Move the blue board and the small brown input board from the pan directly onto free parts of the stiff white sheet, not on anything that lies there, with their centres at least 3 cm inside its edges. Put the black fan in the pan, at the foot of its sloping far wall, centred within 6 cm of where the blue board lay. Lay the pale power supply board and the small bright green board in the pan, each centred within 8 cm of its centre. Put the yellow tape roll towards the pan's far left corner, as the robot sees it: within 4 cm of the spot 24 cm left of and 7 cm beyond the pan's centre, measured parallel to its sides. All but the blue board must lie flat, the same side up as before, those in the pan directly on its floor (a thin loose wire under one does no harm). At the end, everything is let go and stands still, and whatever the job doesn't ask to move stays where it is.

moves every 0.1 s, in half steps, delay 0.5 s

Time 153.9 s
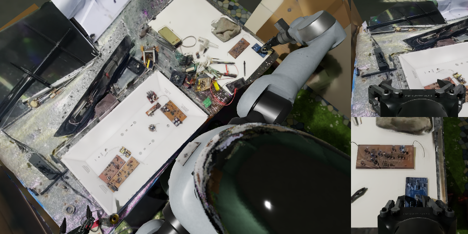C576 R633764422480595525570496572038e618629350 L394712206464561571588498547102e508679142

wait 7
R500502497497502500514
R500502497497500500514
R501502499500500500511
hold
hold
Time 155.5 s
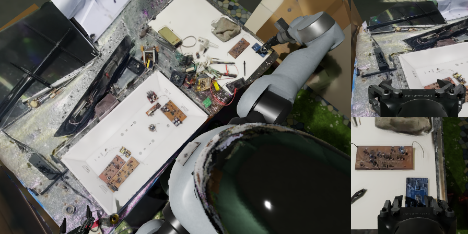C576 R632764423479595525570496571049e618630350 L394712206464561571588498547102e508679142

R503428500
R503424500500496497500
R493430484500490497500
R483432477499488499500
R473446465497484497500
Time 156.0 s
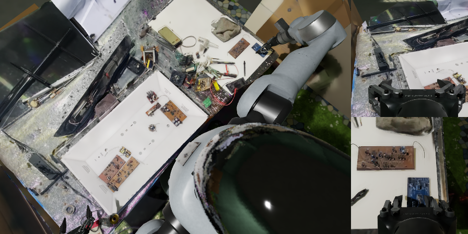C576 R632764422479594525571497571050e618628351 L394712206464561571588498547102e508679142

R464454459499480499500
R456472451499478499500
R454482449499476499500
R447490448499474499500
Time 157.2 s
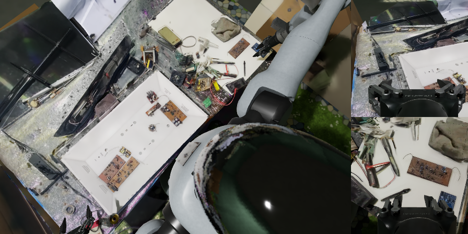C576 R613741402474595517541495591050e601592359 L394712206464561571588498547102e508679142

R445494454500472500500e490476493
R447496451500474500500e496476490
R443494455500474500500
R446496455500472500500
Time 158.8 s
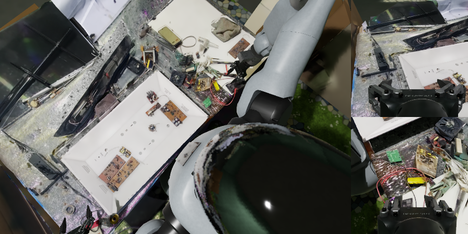C576 R575741363472596495467495594050e587578359 L394712206464561571588498547102e508679142

R450504454501476499500
R469502472500486500500e480504509
R474512478499490499500e487516513
R480524483500490497500
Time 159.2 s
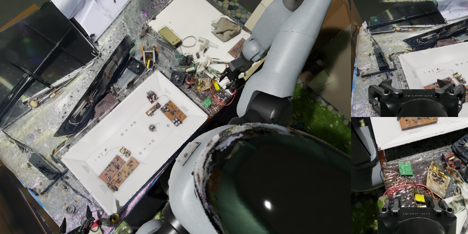C576 R563741351474596489449496586050e584578360 L394712206464561571588498547102e508679142

R474524478500492500500
R487516485
R491514492499496501500
R494518497
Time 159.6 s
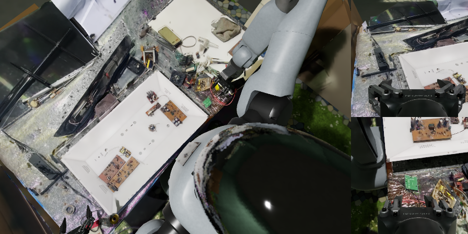C576 R555742343476596486438496578050e581579361 L394712206464561571588498547102e508679142

R496518501
R499514501
R499512501
R499512501
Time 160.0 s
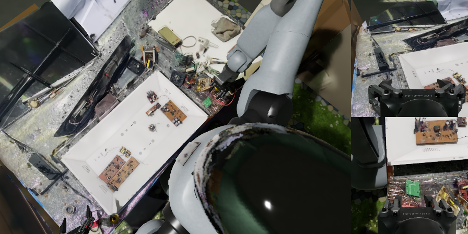C576 R552746340477596485434496575050e582584364 L394712206464561571588498547102e508679142

R499512501
R499512501
R500510503
R501504504
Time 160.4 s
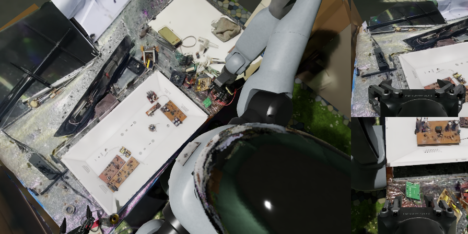C576 R551749339477596484434496575050e583588365 L394712206464561571588498547102e508679142

R503502506
R503500506
R503500506
R501500504
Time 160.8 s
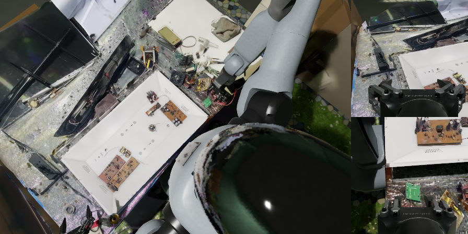C576 R550751338477596484434496575050e584591366 L394712206464561571588498547102e508679142

hold
hold
hold
hold
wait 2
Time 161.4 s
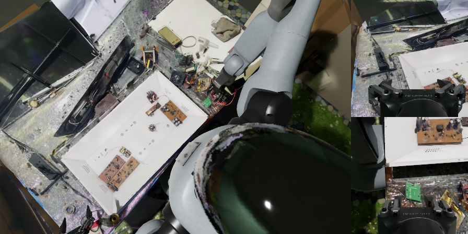C576 R550752338477596484434496575050e585592366 L394712206464561571588498547102e508679142

R496522496501498499500
R490540493
R491532489
R491528492
R493530493
R494528492
R496524493
R496516496500498500500
R499514496
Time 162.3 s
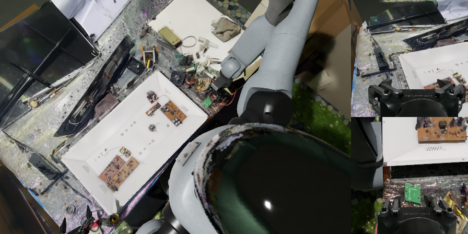C576 R549757338478596485433496574050e586598367 L394712206464561571588498547102e508679142

R499512496
R499512496
R497512497
R497512497
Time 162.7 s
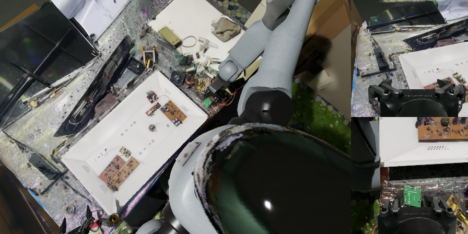C576 R547762337478596485433496574050e588604368 L394712206464561571588498547102e508679142

R499512499
R499506499
hold
hold
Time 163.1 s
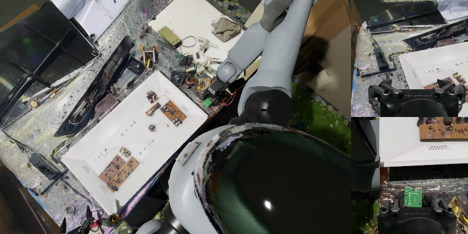C576 R547764336478596484432497573050e587607369 L394712206464561571588498547102e508679142

hold
R500500500499502501494
R500500500499500501494
R500500500500500500488
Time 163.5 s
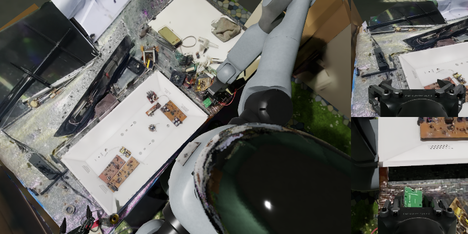C576 R547766336478596484432497573050e587609369 L394712206464561571588498547102e508679142

R501500499500500500488
R501500499500500500488
R499500499500500500488
R499500499500500500494
R501500499500500500494
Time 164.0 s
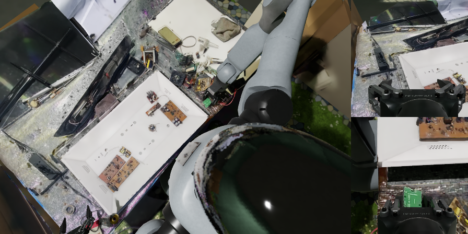C576 R546766336478596485432496573045e587609369 L394712206464561571588498547102e508679142

R492484503500500500494
R480468509500500500504
R482446507
R493434504
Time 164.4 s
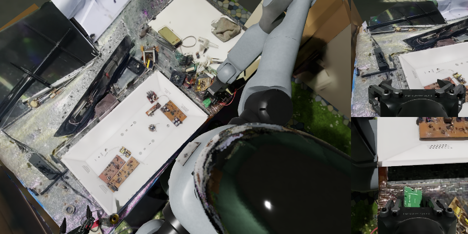C576 R546766336478596485432496573040e587608369 L394712206464561571588498547102e508679142

R500434500
R499436501
R500462500
R500486500
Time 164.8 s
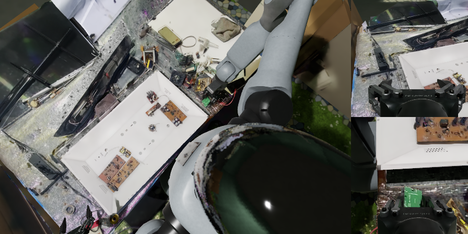C576 R545763336478596484433496574040e587606369 L394712206464561571588498547102e508679142

hold
hold
hold
R477496486500496500500
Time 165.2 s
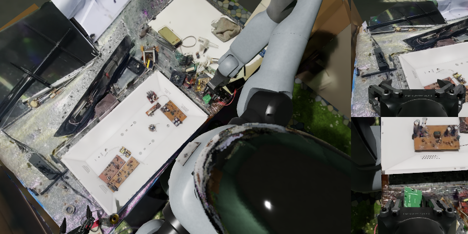C576 R544750337478596485432496574040e586593366 L394712206464561571588498547102e508679142

R457492472500494500500
R442490459499490501500
R439490457499490501500
R436492457499490501500
R437492455500488500500
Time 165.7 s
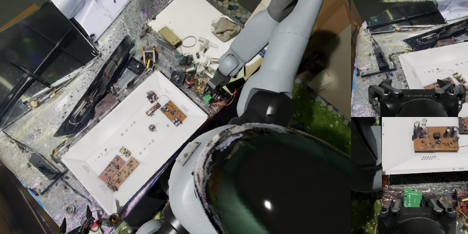C576 R544749337478596485432496573040e585591365 L394712206464561571588498547102e508679142

R437494455500488500500
R436494454499490501500
R437498458499490501500
R437498458500488500500
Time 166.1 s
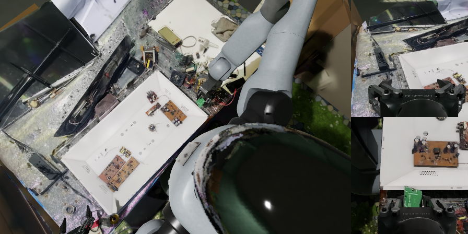C576 R533747330479596483428496569040e582595367 L394712206464561571588498547102e508679142

R437500458501488501500
R436500459501490501500
R438502461500490500500e404506498
R433502462500488503500e398502492
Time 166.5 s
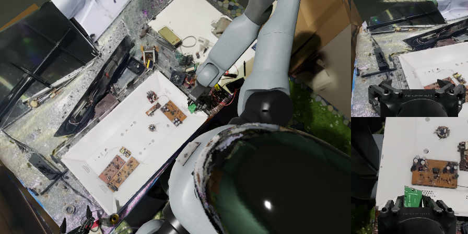C576 R521746321480596481424497564040e571599371 L394712206464561571588498547102e508679142

R435502464501488501500
R438500461501490501500
R435500461501490501500
R435502461500490503500e408496471
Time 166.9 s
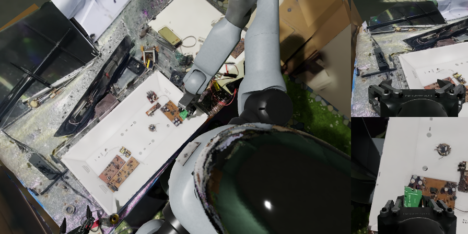C576 R511746314482596480420497560040e558602373 L394712206464561571588498547102e508679142

R435502461500490503500e404490464
R433500465501488501500
R432500464501488501500
R433500462501490501500
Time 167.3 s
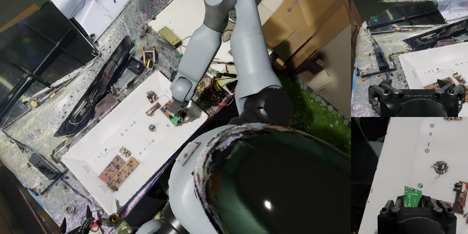C576 R499746306483596479416497554040e540603371 L394712206464561571588498547102e508679142

R436502459500490500500e433502462
R435500461500490500500e436502459
R433500462501490501500
R433500462501492501500
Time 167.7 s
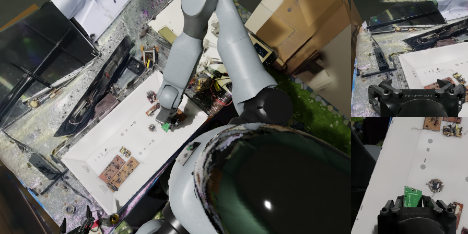C576 R485746296485596477412497547040e522603364 L394712206464561571588498547102e508679142

R435506461500492503500
R433510462500490503500
R450534471500492500500
R462550479e474560486
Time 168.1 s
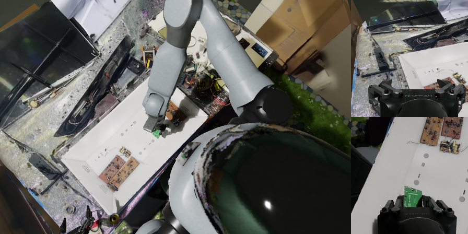C576 R473746288487596476408497540040e509604357 L394712206464561571588498547102e508679142

R483540492e493552501
R493534496
R494534500
R497536500
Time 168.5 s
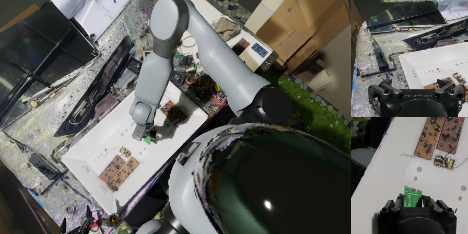C576 R462748281488596476406497534040e500607351 L394712206464561571588498547102e508679142

R497530500
R497520503
R497516503
R496514501
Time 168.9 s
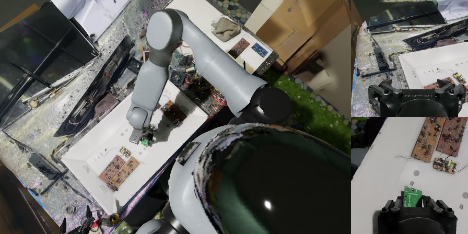C576 R458756279488596475406497533040e497616349 L394712206464561571588498547102e508679142

R496516501e504520504
R497514503e504520504
R499512501
R497512503
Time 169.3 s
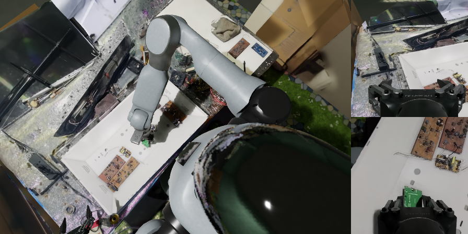C576 R459761279488596475406497533040e496620348 L394712206464561571588498547102e508679142

R497510503
R499506501
hold
hold
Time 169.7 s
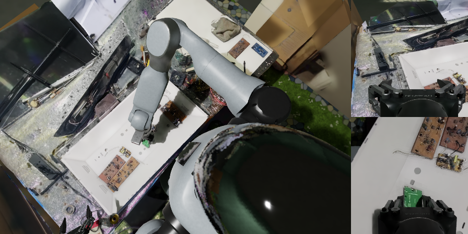C576 R459763279488596475406497533040e496623348 L394712206464561571588498547102e508679142

hold
hold
R497502500501500501514
R497500500501500501510
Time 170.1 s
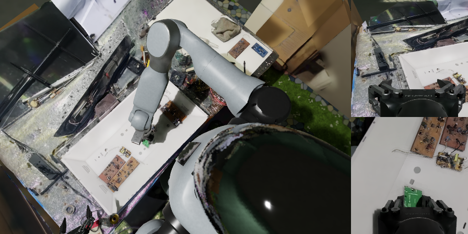C576 R458765279488596475406497533040e496624348 L394712206464561571588498547102e508679142

R500500500500498500507
hold
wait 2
R499476501
R500452500
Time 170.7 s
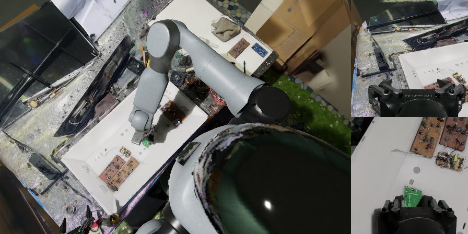C576 R458765279488596476406496533048e496624348 L394712206464561571588498547102e508679142

R500436503
R503432506500502500500
R506438523500508500500
R510444532499510501500
R514464551500514500500
